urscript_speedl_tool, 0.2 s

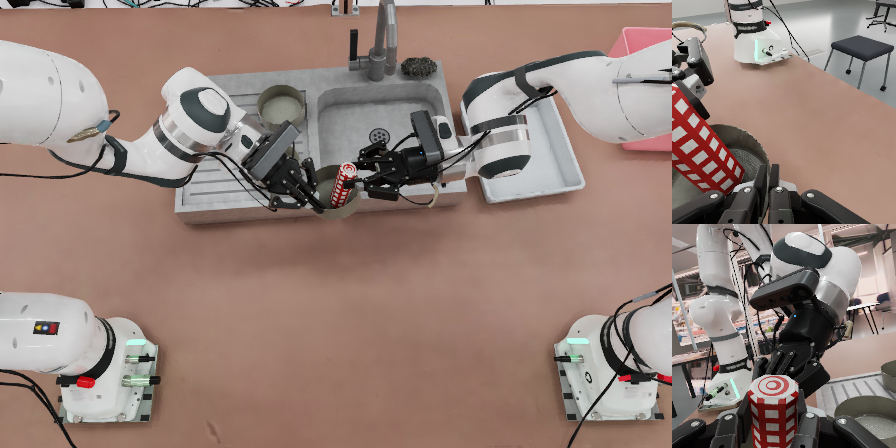R 16 797 411, -99 1 -16, -16 20 97, 39. L -43 843 364, 71 52 -48, -56 0 -83, 7. Camera 1037, -1 93 36, 100 1 0

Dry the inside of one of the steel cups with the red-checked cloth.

speedl(in_tool([-0.004, 0.093, -0.001, 0.01, 0.01, 0.00]), a=5) # right
rq_move(255) # right
speedl(in_tool([-0.004, 0.002, -0.001, 0.00, 0.00, 0.00]), a=5) # left
rq_move(255) # left
